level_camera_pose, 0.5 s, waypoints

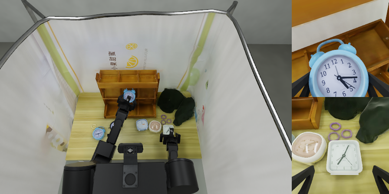R 206 1274 453, 2 61 80, 100 0 -3, 99. L -94 1084 656, 22 22 95, 93 26 -27, 85. Camera 1355, 2 85 52, 100 -3 0
R552819363502561580600500497099 L477771414522522595593526473085

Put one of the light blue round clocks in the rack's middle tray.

L476769424514508599596525484043
